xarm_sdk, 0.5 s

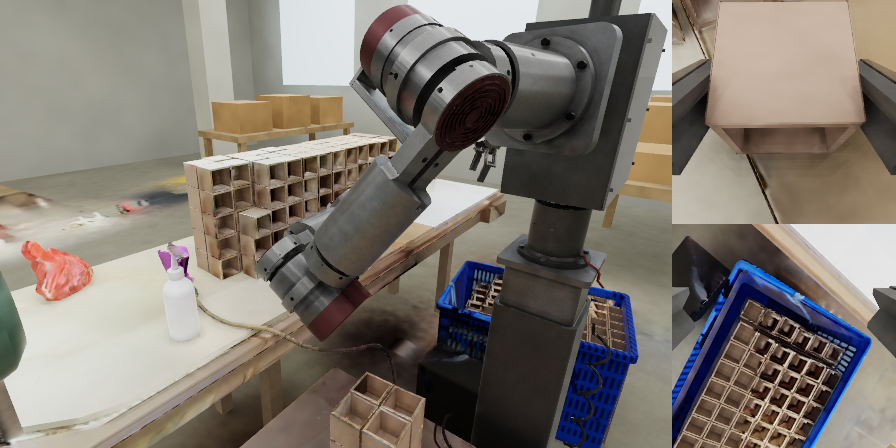R 308 -463 189, 28 0 -96, 63 -76 18, 82. L 490 186 39, 65 -30 -70, -41 -91 0, 59. Camera -202 844 507, 62 -70 -35, -75 -66 0
right.set_servo_cartesian([307.6, -463.1, 189.1, 169.4, -12.4, 42.0])
right.set_gripper_position(847)
left.set_servo_cartesian([490.2, 185.7, 39.3, 179.8, -45.5, -24.3])
left.set_gripper_position(602)

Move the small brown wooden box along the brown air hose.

right.set_servo_cartesian([307.8, -463.1, 189.2, 169.4, -12.5, 42.0])
left.set_servo_cartesian([475.1, 182.2, 60.3, 182.7, -45.0, -28.6])
left.set_gripper_position(187)
